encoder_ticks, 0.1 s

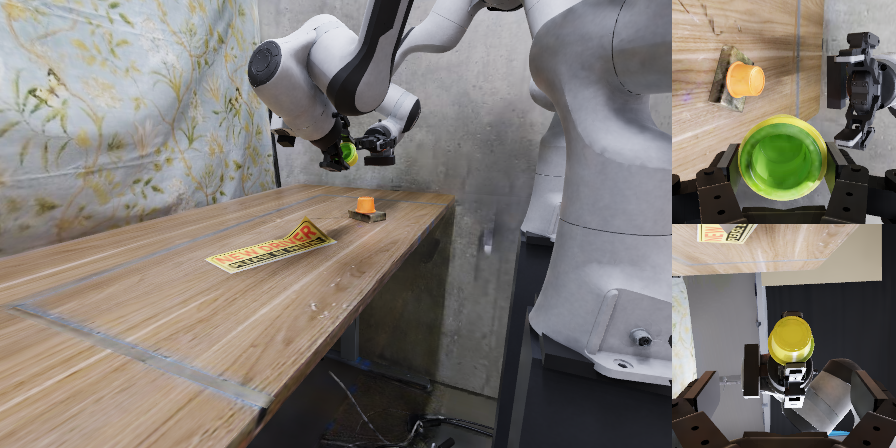R joints -30 22 10 -128 65 89 -13, 469 -168 207, -2 99 -13, -100 -2 5, 82. L joints 44 15 -58 -137 -73 128 2, 456 -29 200, -3 -89 -45, 1 -46 89, 51. Camera 119 753 254, 41 -88 -25, -91 -42 0
1706,2303,2162,597,2793,3055,1903,82,2550,2219,1393,484,1212,3504,2069,51

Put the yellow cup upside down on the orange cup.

1695,2331,2180,604,2841,3009,1861,82,2536,2320,1387,524,1130,3495,2158,11
